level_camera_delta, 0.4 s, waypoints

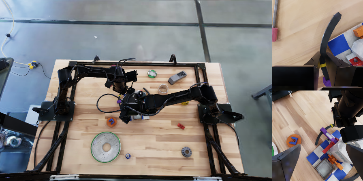R -40 851 305, -47 79 40, 59 -5 80, 79. L -94 977 439, 0 100 1, 90 1 -43, 9. Camera 1024, 1 91 42, 100 -1 0

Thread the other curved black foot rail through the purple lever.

R500499499500500500501 L496500492500491500491
